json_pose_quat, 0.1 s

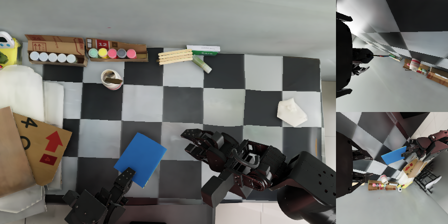R 265 -135 202, 31 68 -66, 78 21 59, 40. L 178 38 121, 76 -61 -20, 41 22 89, 2. Camera 306 -57 862, 6 -4 -100, -8 -100 4
{"right": {"position": [0.265, -0.135, 0.202], "rotation": [0.049, -0.476, -0.777, -0.409], "gripper": 0.040}, "left": {"position": [0.178, 0.038, 0.121], "rotation": [0.617, 0.608, 0.479, 0.142], "gripper": 0.002}}

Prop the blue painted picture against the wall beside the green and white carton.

{"right": {"position": [0.270, -0.130, 0.204], "rotation": [0.034, -0.448, -0.791, -0.415]}, "left": {"position": [0.203, 0.029, 0.128], "rotation": [0.618, 0.594, 0.500, 0.124], "gripper": 0.000}}
